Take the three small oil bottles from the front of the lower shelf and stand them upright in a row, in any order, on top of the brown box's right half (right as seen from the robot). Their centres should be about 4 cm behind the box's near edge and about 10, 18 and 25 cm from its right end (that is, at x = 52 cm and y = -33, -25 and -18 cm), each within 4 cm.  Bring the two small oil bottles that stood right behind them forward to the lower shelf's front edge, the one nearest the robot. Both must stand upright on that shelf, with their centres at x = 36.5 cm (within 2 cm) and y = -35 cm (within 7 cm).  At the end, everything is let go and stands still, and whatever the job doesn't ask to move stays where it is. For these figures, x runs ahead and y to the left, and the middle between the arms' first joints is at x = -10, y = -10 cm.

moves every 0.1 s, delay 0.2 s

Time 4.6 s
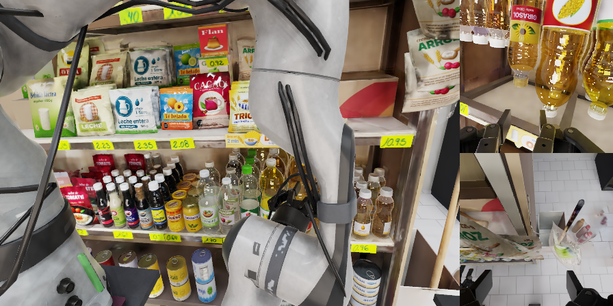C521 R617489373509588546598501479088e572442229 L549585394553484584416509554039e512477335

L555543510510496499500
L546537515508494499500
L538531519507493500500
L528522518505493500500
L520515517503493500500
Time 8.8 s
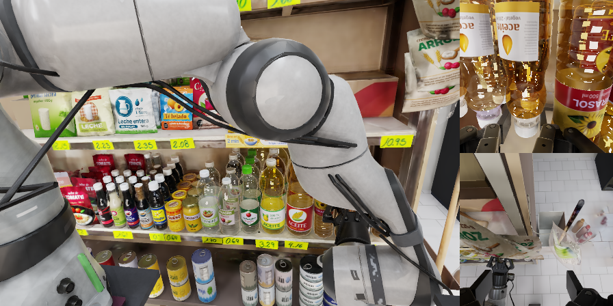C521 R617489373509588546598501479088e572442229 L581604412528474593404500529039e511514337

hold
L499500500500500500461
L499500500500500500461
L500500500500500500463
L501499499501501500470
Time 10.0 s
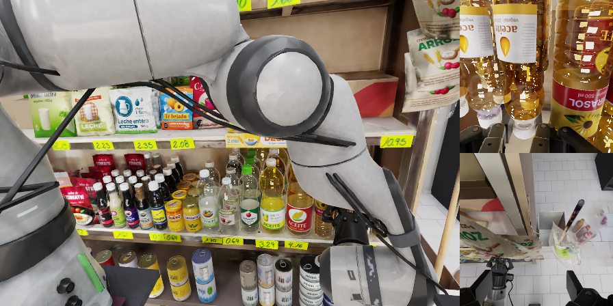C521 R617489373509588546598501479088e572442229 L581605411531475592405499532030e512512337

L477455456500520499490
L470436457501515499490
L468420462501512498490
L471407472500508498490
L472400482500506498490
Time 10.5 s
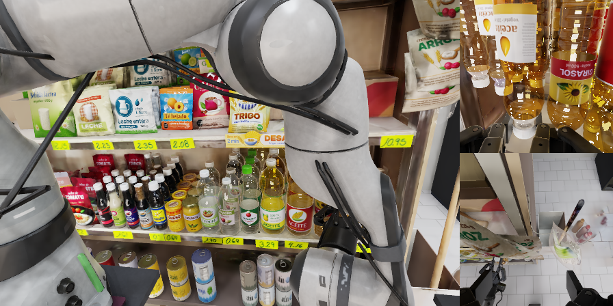C521 R617489373509588546598501479088e572442229 L574597397549475583414499550030e514497333

L475396490500504498490
L476395495500503498490
L477396497500503498490
L478399497499503498490
L480402496498504499490
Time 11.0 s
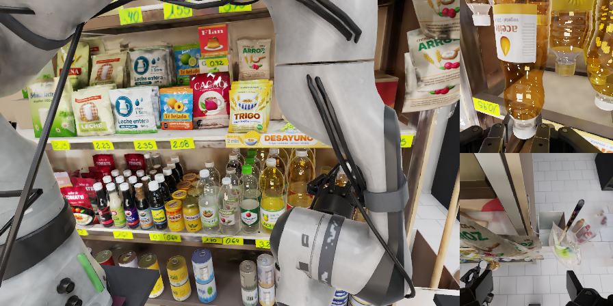C521 R617489373509588546598501479088e572442229 L570571393553474581416498554030e511472330

L481404495498504500490
L482405495499504501490
L481405495499503501490
L481405495499503501490
L481406495499503501490
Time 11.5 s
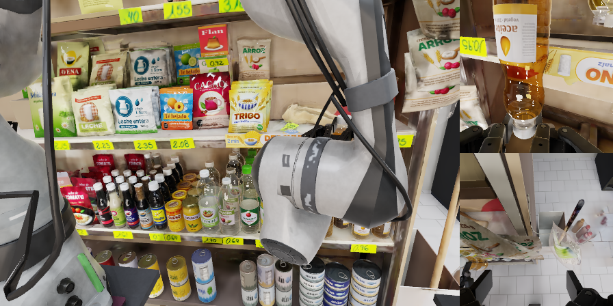C521 R617489373509588546598501479088e572442229 L567541393554473580417500556030e497445327

L485407501
L488409507
L497418522
L505426534
L515442547500499499490
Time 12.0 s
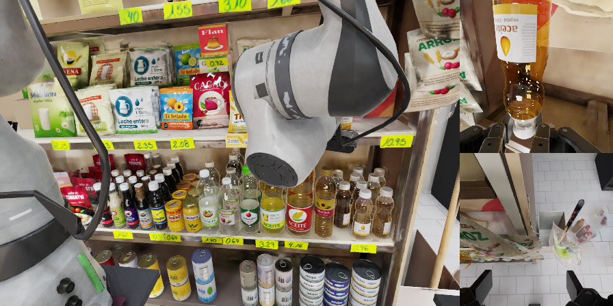C521 R617489373509588546598501479088e572442229 L566511395557474578419499558030e473424325

L525456555500497499490
L534468559500497499490
L541476561
L546485564500498500490
L549491566
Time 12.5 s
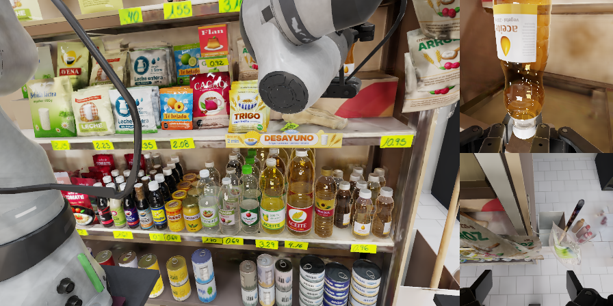C521 R617489373509588546598501479088e572442229 L572493412555474580418500557030e463420328

L548496564
L548499561
L543500553
L538499546
L531498536
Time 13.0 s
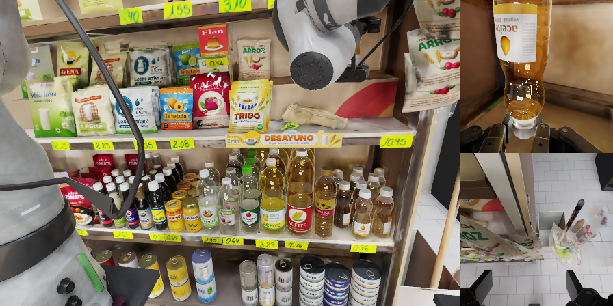C521 R617489373509588546598501479088e572442229 L586490435553475581416499555030e474426335

L525496528
L518497517
L512499510500502498490
L508500505500502498490
L505501502500502498490e509505495
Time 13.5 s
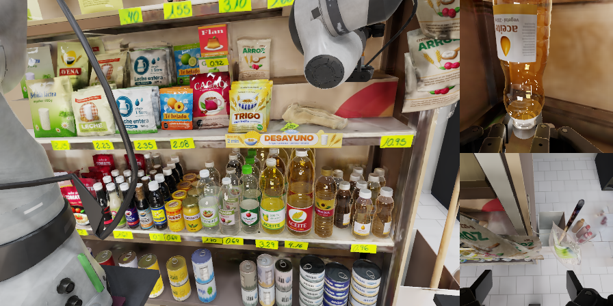C521 R617489373509588546598501479088e572442229 L595492446553475581416498554030e482433341

L503501502499502497490e507504494
L503501501499502497490
L503501500499501498490
L503501500498501498490
L502501500498501498490
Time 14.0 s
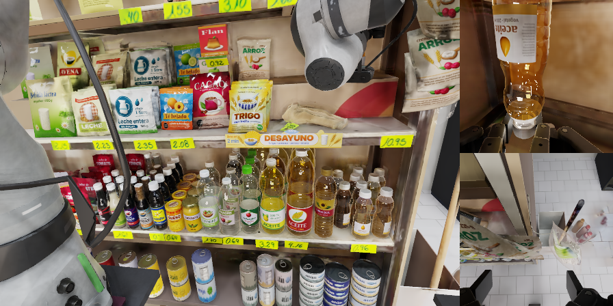C521 R617489373509588546598501479088e572442229 L596492447553474581416498555030e484435340

L502501500498501498490
L502501500498501498490
L502501500
L502501500
hold
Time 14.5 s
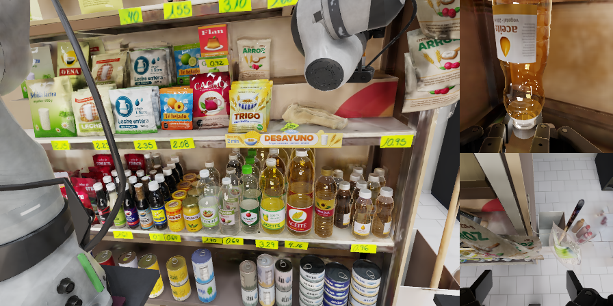C521 R617489373509588546598501479088e572442229 L596492447554474580417499555030e484435340

hold
hold
L499501499500500500514
L499501499500500500510
L499500499500500500510
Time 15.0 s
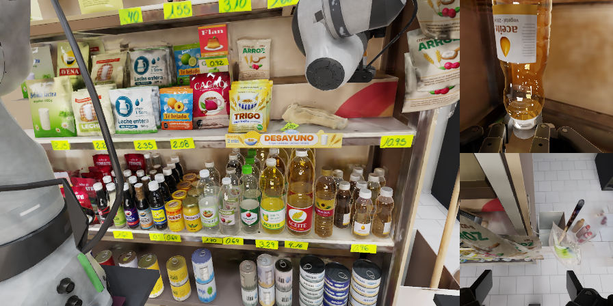C521 R617489373509588546598501479088e572442229 L597492447554474580417500556030e485435340

hold
L494498495
L491497491
L483497480
L476496470
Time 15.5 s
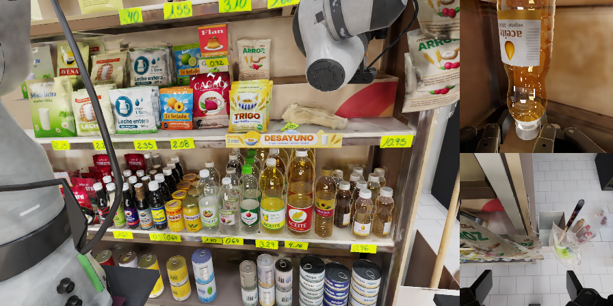C521 R617489373509588546598501479088e572442229 L597493446554475580417500556040e485435339

L466496457
L458496447
L450498437
L445499431
L442503427501500500500
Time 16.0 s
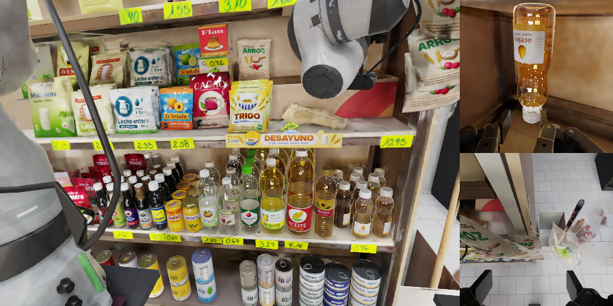C521 R617489373509588546598501479088e572442229 L592496436554475580417500556040e481431335

L441505426502501500500
L441508427502502500500
L442511429502503500500
L448522435502503499500
L455532440502503499500
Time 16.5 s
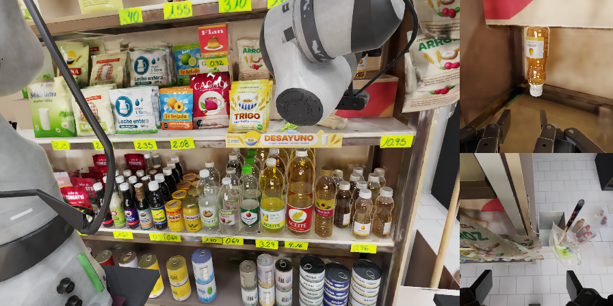C521 R617489373509588546598501479088e572442229 L576502412556476580418500557040e472424328

L469547455503502498500
L482558467503501498500
L496568481503500499500
L505575490503500499500
L512578495503500498500
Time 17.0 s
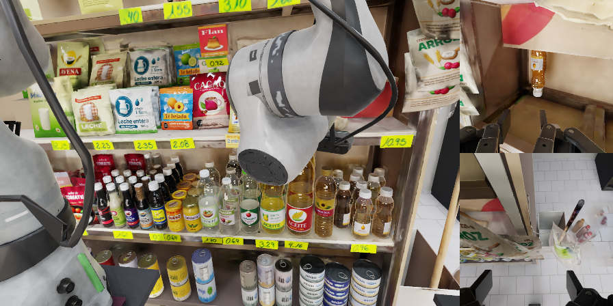C521 R617489373509588546598501479088e572442229 L564519395557477579419501559040e476426324

L515578497503500498500
L517579497503500498500
L516579497503499497500
L516578497503499497500
L515578498503499497500
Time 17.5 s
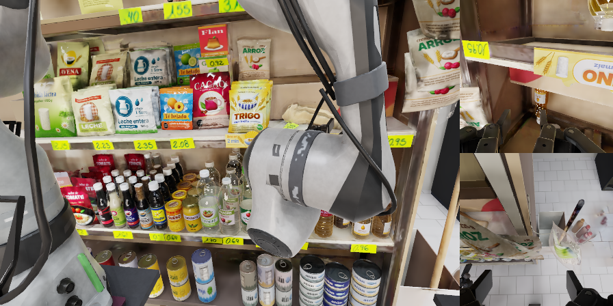C521 R617489373509588546598501479088e572442229 L567551393558478578420499560040e500450324

L517578499503499497500
L518577501503499497500
L523575503502499496500
L526573505502499496500
L530567508502499496500
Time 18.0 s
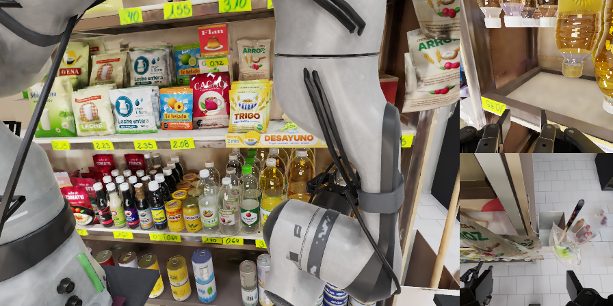C521 R617489373509588546598501479088e572442229 L572577392559478578420499560040e512475325

L532562511502499497500
L532550516502497498500
L531539521502495499500
L527525522502494500500
L522515521502494500500
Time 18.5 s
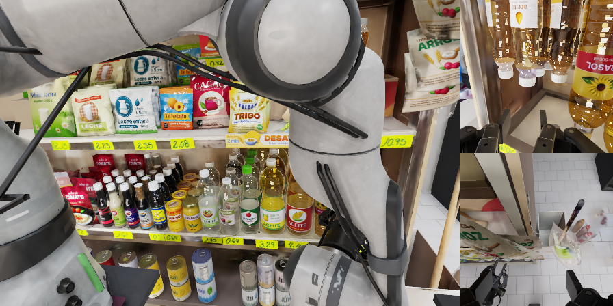C521 R617489373509588546598501479088e572442229 L581601395558476578420501560040e515500327

L515507515502495501500
L509503508502497501500
L505502503502498502500
L503501501501498502500
L502501500501498502500
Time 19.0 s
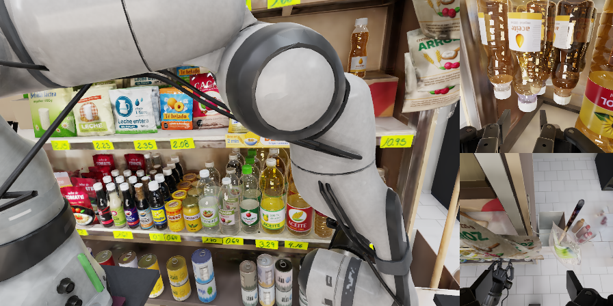C521 R617489373509588546598501479088e572442229 L587605400554474580418502557040e514509330

L502500500
hold
hold
hold
hold
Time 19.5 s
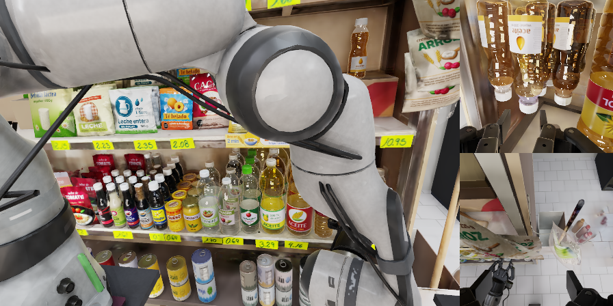C521 R617489373509588546598501479088e572442229 L587606400553475581417501555040e514510331

hold
L500498499
L500498498
L500498498
L504496507501499500500
L509495515501497500500
L514495524501497500500
L517498530
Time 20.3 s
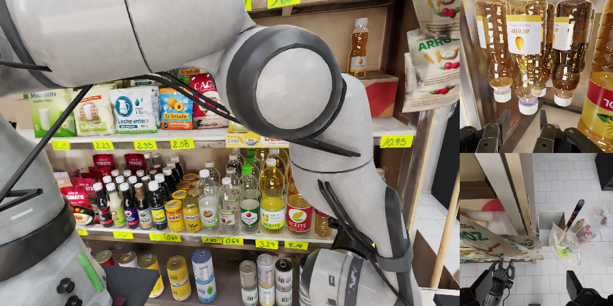C521 R617489373509588546598501479088e572442229 L588606401553474581416500555040e513510332

L516503527
L514505522
L509507513
L507507506
L505507502
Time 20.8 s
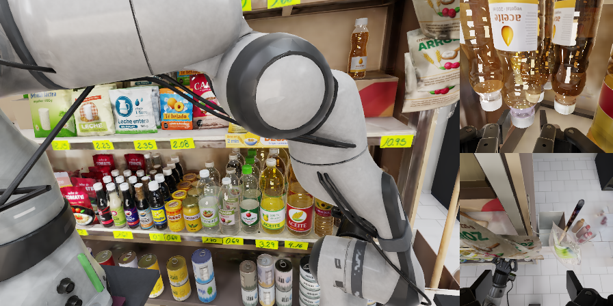C521 R617489373509588546598501479088e572442229 L592603410550473582415500552040e512511335

L505507500
L505506500
L505505501
L504503501
L503502500
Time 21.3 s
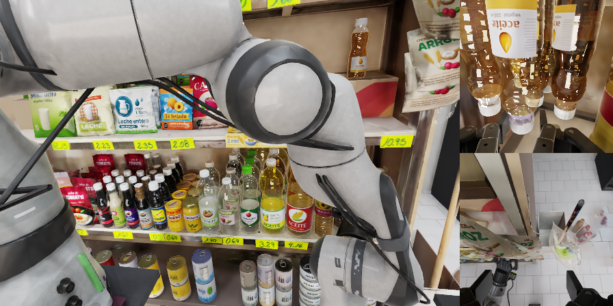C521 R617489373509588546598501479088e572442229 L593604411550473582415500552040e512513336

L502501499
L501500498
hold
hold
hold
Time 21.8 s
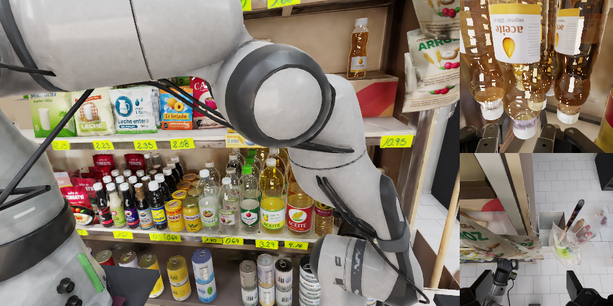C521 R617489373509588546598501479088e572442229 L594605411551474582415499553040e512513335

L498500501
hold
L499500501499499499460
L499499501499499499460
L499499501499499499462
L498499501499499499470
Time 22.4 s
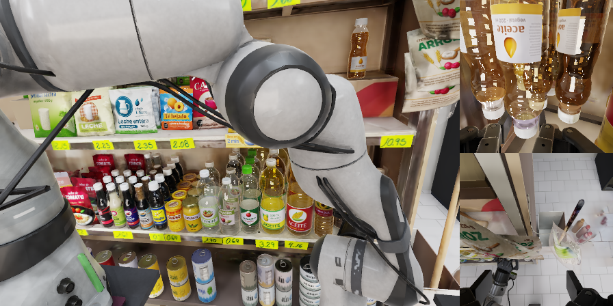C521 R617489373509588546598501479088e572442229 L594605410552474582415499553034e512513335

L497495497499499499470
L495491494499500499470
L490487483499503500490
L485484472499506500490
L475474462500508500490
L468465455500509499490
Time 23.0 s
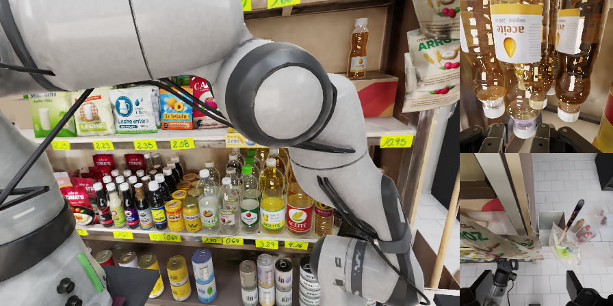C521 R617489373509588546598501479088e572442229 L593605409552474582416500554030e512512334

L460448458500507499490
L455434462500504499490
L455420472499501499490
L456412478499498499490
L461406485499497500490
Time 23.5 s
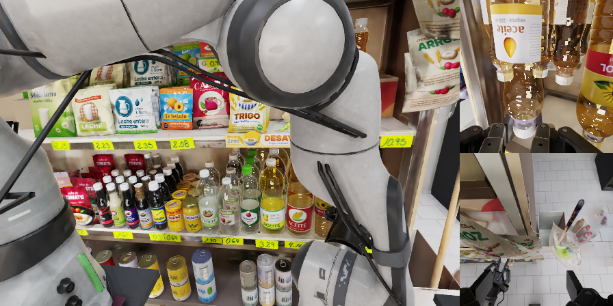C521 R617489373509588546598501479088e572442229 L583596396557474577420499559030e515498329

L464403489499496500490
L466402493499496499490
L467403494499496499490
L468404494499496500490
L469406494499495501490
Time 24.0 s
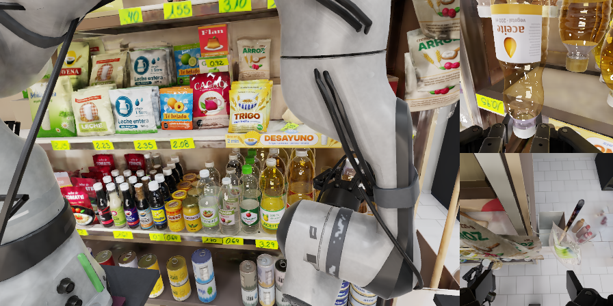C521 R617489373509588546598501479088e572442229 L573568394553473580417500555030e511471326

L470408493499495502490
L471409493499495502490
L471409493499495503490
L470409494499495503490
L471409497500495502490
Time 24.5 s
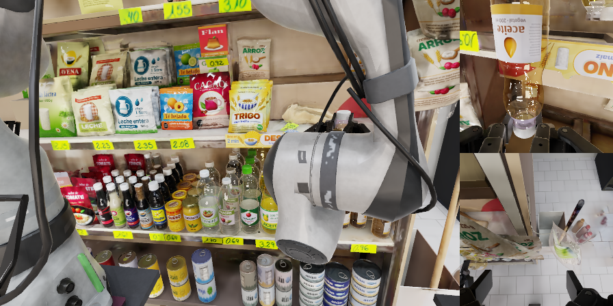C521 R617489373509588546598501479088e572442229 L566539394547473584413502549030e497444324

L472409501500495502490
L478414514500495502490
L483418526500495502490
L494431543500495502490
L504443554501496502490
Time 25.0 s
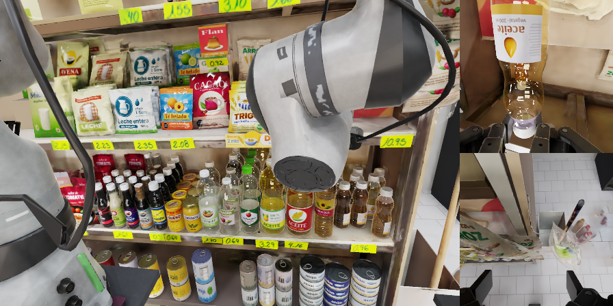C521 R617489373509588546598501479088e572442229 L561510396541474587410502543030e474425323

L514457563502497502490
L522467567502498502490
L529477569503499502490
L533484570503499502490
L535492567503500502490
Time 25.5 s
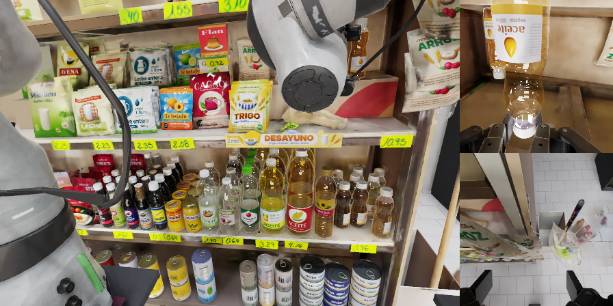C521 R617489373509588546598501479088e572442229 L562493418536476590407503537030e463420327

L536497565503501502490
L534499557503501502490
L530499550503501501490
L525498539503502501490
L521497530503502500490
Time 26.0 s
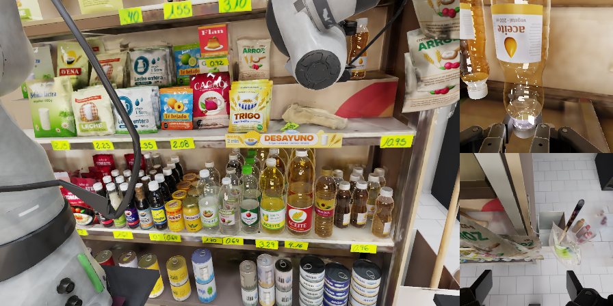C521 R617489373509588546598501479088e572442229 L571491441534476591406501535030e472425334

L516499519502502500490
L511501511502502500490
L508503505502503500490
L506503503502503499490
L504502502502503499490
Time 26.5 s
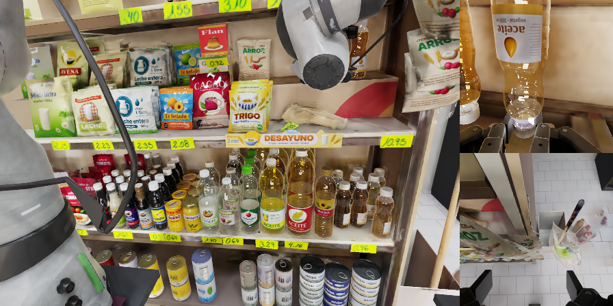C521 R617489373509588546598501479088e572442229 L576492450534476591406500535030e478430338

L503502502
L503502502
L503502502
L502502502
L502502501
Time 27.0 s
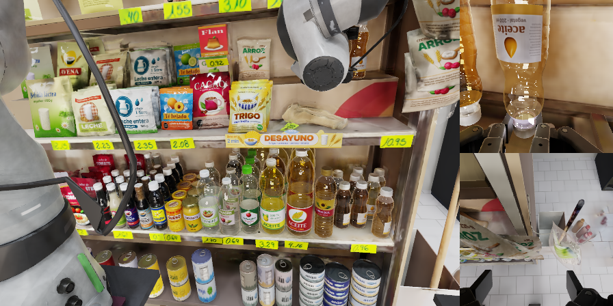C521 R617489373509588546598501479088e572442229 L576492450535475590407500536030e479430338

L501502501
L500502501
hold
hold
hold
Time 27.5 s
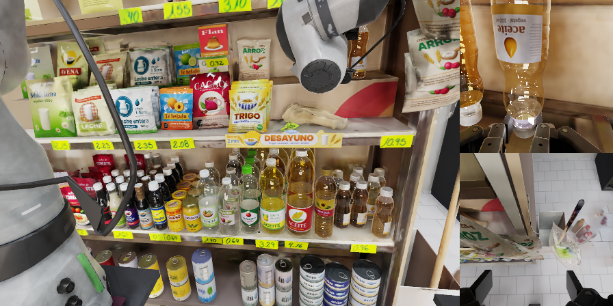C521 R617489373509588546598501479088e572442229 L577492451536474590407500537030e479431338

hold
L500502500499499501514
L500501500499499501510
L500501499499499501510
hold
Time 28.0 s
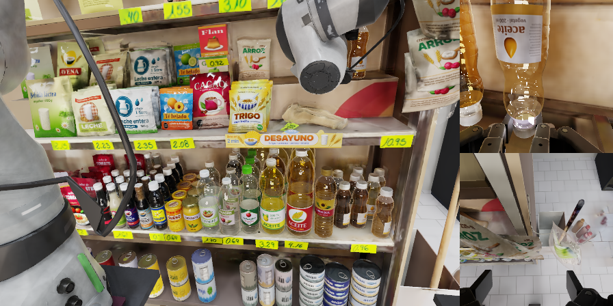C521 R617489373509588546598501479088e572442229 L577493451536473589407500538032e479431339

L497496493
L495493488
L490492476
L485492465
L477492449
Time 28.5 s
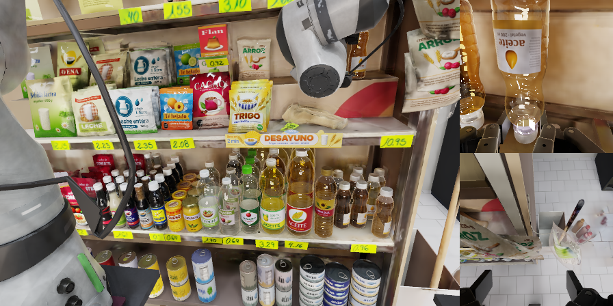C521 R617489373509588546598501479088e572442229 L577495450537474589407499538040e480431338

L471492437
L465494426
L460496420
L456500419500500500500
L455503419
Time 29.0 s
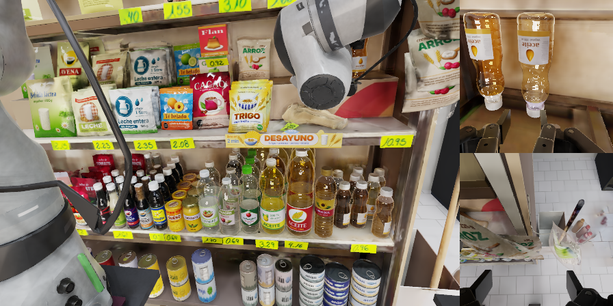C521 R617489373509588546598501479088e572442229 L573498434537474589408500538040e476428333

L456509422501502500500
L458515425500503500500
L468528435500505499500
L477540444500506499500
L492551461501507498500
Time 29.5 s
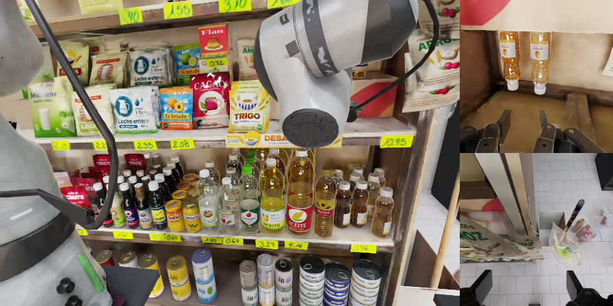C521 R617489373509588546598501479088e572442229 L563506406541475588409499542040e472424326

L504561475501507498500
L514567486502507498500
L522571492502508498500e564555510
L529571494502509498500e562561512
L531572495502510498500
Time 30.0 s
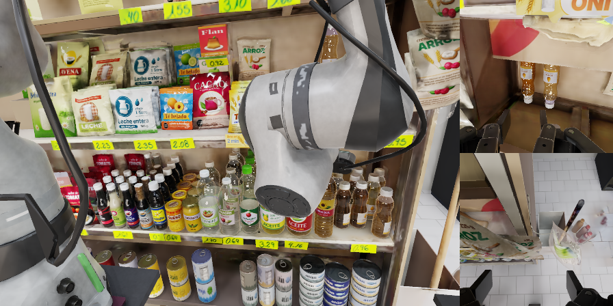C521 R617489373509588546598501479088e572442229 L562527393550477584414500551040e484432324

L531571497502509498500
L531570497502509498500
L531569496502509497500
L532568496502509497500
L532567498503508497500
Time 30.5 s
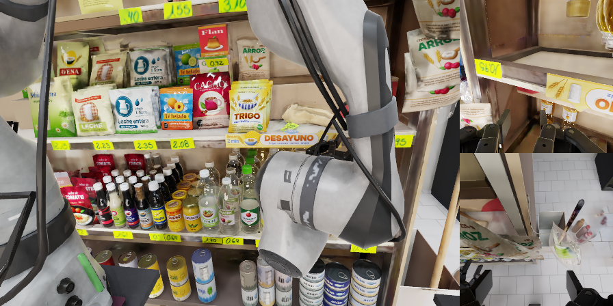C521 R617489373509588546598501479088e572442229 L571556391560477577421500562040e504455327

L533567500503507497500
L535566503503505497500
L536565506503503496500
L538559510503501496500
L539555513503499497500
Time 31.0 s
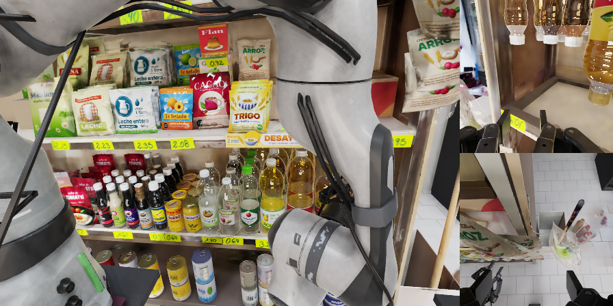C521 R617489373509588546598501479088e572442229 L581585390567478570428500569040e513482330

L539542518503498498500
L539531522503497499500
L535516522503497500500
L531506520503498501500
L523499513503498501500
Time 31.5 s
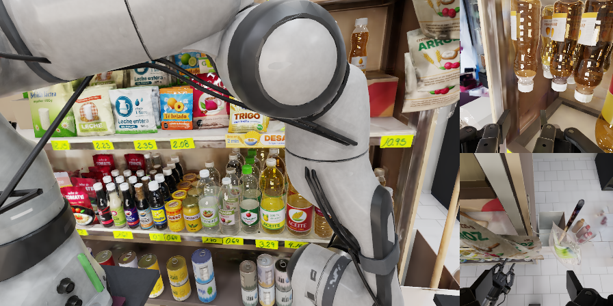C521 R617489373509588546598501479088e572442229 L591605394567476571428503569040e514505332

L517495507503499501500
L513494502503499502500
L511494500503500502500
L510493500503500502500
L510492500503500502500
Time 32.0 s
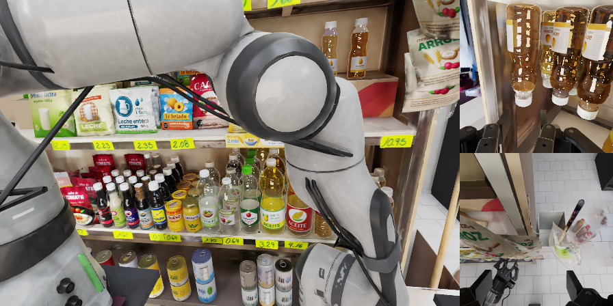C521 R617489373509588546598501479088e572442229 L595607398565475571427503568040e513511334

L509493500
L506495500
L504496499
L501498498
L500498498
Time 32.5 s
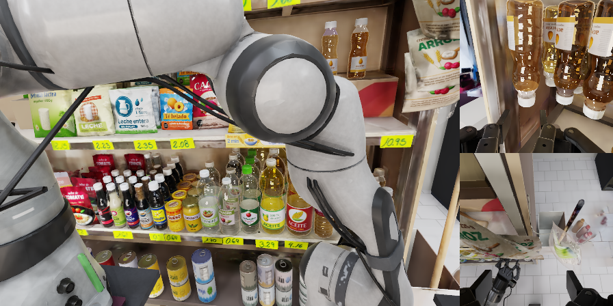C521 R617489373509588546598501479088e572442229 L597606399565474571426500568040e513511334

L500498498
L499498499
hold
hold
L498499500
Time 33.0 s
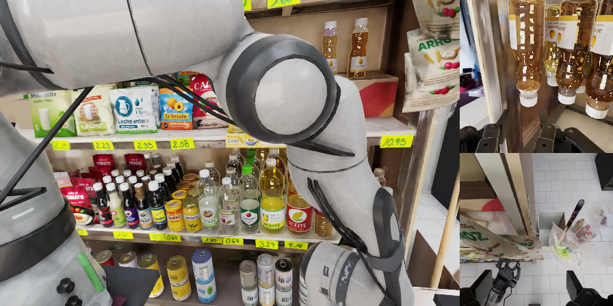C521 R617489373509588546598501479088e572442229 L598606398566473571427500568040e513511334

hold
hold
L505499506
L511498512
L519497520
L526497526
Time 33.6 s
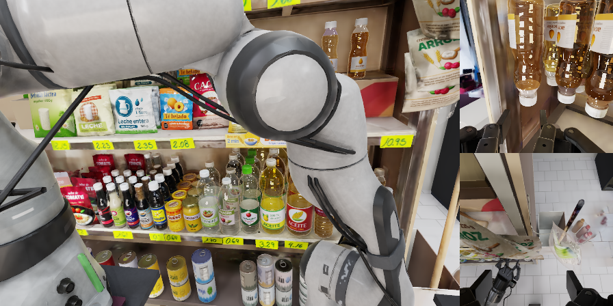C521 R617489373509588546598501479088e572442229 L598605399566474571427499568040e513510334

L527498528
L525501528
L518504522
L513508516e494525503
L508509509e495523500
